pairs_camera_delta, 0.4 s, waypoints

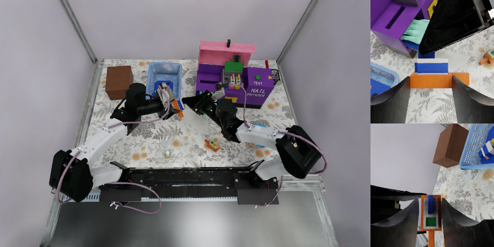R 8 -103 861, -67 -65 36, 36 15 92, 27. L -43 -79 850, 87 -23 44, 37 89 -28, 55. Camera 940, 2 -47 -88

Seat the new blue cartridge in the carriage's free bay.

R: position x=+3 y=-5 z=-3 rotation rx=+0.6 ry=+0.0 rz=+1.1 grip=-27 | L: position x=-2 y=+3 z=+4 rotation rx=-0.9 ry=-0.8 rz=+0.0 grip=-42
